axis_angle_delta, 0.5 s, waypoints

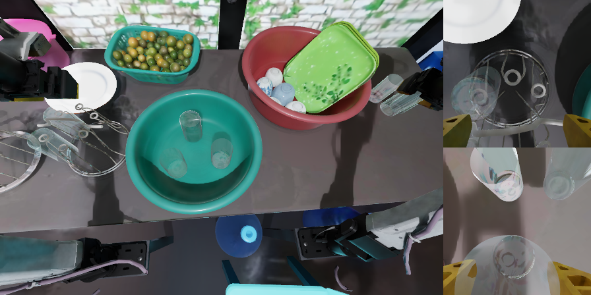R 390 -603 149, 44 -22 -87, -60 -79 -10, 54. L 358 368 231, 29 -4 -96, -1 -100 4, 70. Camera 65 29 570, 39 -7 -92, -7 -100 4

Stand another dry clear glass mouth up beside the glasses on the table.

right position: 1.8 -2.3 -2.3; rotation: -0.99 0.10 -0.14 5.8; gripper: 4.0
left position: 0.0 4.4 -2.0; rotation: 0.31 0.95 -0.06 14.1; gripper: 6.6
